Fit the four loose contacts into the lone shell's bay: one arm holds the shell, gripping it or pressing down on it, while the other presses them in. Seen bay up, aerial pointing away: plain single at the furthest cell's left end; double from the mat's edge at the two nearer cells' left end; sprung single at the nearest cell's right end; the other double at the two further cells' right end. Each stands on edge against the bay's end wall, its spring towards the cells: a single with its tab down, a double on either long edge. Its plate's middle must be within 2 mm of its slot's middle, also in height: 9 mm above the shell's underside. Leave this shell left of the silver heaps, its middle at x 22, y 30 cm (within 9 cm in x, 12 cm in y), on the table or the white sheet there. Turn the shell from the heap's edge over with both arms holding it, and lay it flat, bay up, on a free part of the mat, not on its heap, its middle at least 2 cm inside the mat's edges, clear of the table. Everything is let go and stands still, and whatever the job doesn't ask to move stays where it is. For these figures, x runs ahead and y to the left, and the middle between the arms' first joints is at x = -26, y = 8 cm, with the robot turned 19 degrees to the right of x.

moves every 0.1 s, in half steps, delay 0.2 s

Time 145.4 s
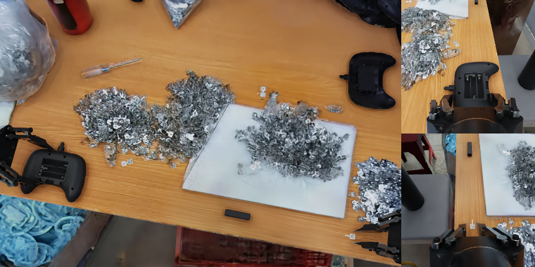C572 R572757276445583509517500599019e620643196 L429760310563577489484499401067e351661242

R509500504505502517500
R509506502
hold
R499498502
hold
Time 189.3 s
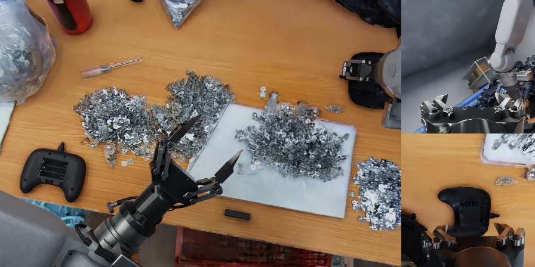C572 R587756359505591542401500511087e596637254 L510700310569470566569553451088e387678287

R500512506
R499506504502500501492
R499502502502500501492e493494504
R498502499500500500484e491492504
R498498501499498498484
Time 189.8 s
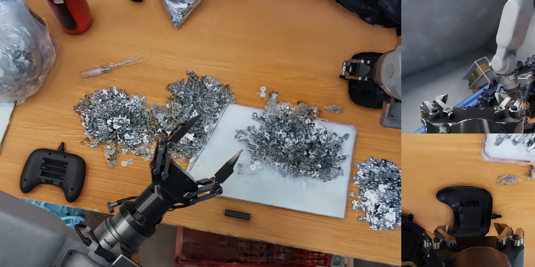C572 R587759360505590543401500511083e595639256 L510700310569470566569553451088e387678287

R498496501500498500484
R500496500500500500484
R500498500500500500484
R500500500500500500492
R500500500500500500492
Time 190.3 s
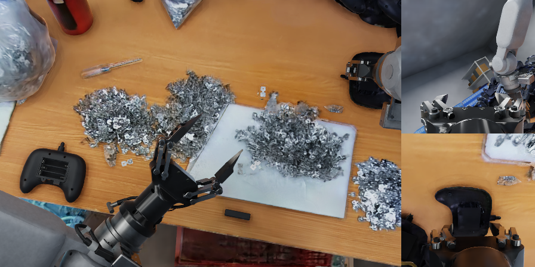C572 R587759360505590543401500510067e594638256 L510700310569470566569553451088e387678287

R500500500500500500492
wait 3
R486458493
R472418489
R460396490
R457402484
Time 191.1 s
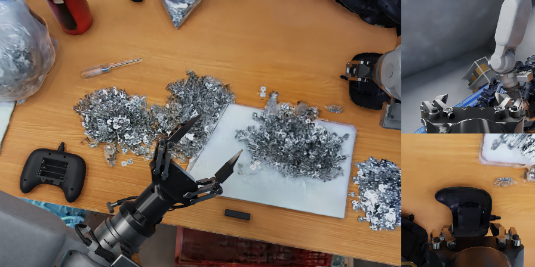C572 R585754359505590542401500511067e594635254 L510700310569470566569553451088e387678287

R449410478498502507490
R443412478497504511490
R437418473495510520490
R430424469493516529490
R429430465492518533490
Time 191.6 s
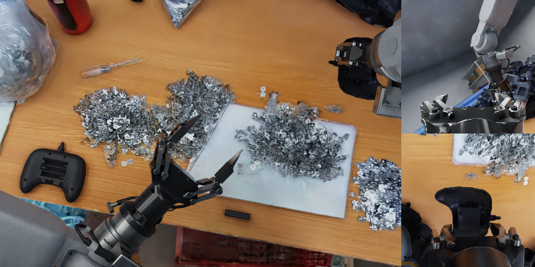C572 R572730354500591540401494514067e594622245 L510700310569470566569553451088e387678287

R424432464492516533490
R422434462492516531490
R420436461492516531490
R422436462492516533490e522502467
R424436462492518533490e531514467
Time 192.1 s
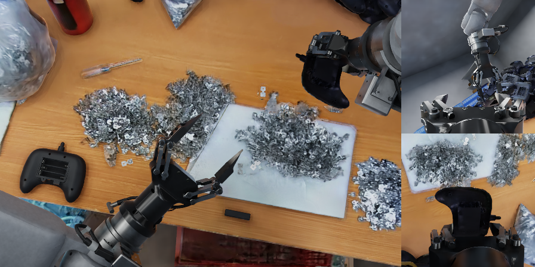C572 R552712344478591534411467531067e595615237 L510700310569470566569553451088e387678287

R420436461492518533490
R415436460492516531490
R453462477494508518490
R490490492e514516496
Re513518501
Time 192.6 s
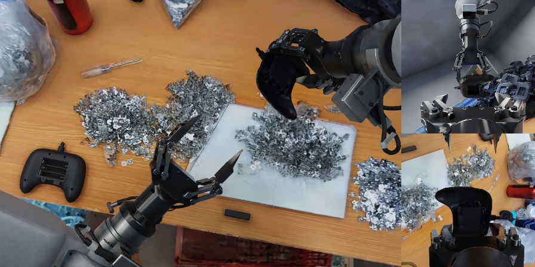C572 R532696335458585533430447547067e599615229 L510700310569470566569553451088e387678287

hold
hold
L520490520
L541482539
L537476532
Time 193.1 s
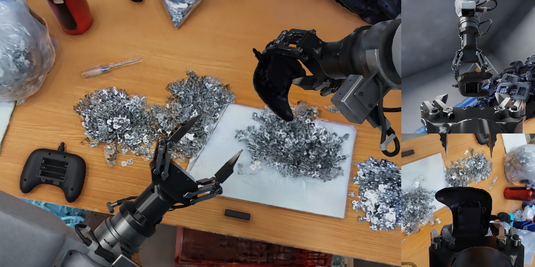C572 R531695334457584532431446548067e600616229 L511700311569471566569553451088e387677288

L538476534
L544480542
Re511514501 L536476534
Re511516501 L530480527
L530484527
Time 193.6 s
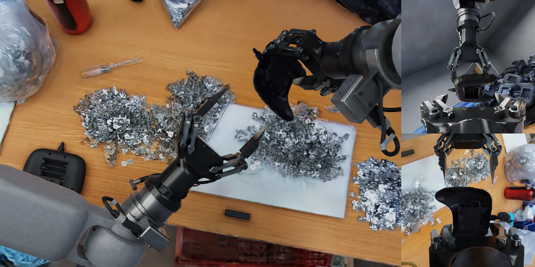C572 R532696334457584532431446548067e600616229 L521696320569471566569553451088e394675292

L527482526
L516488514
L513490511
L516492512
Re511516501 L514488513
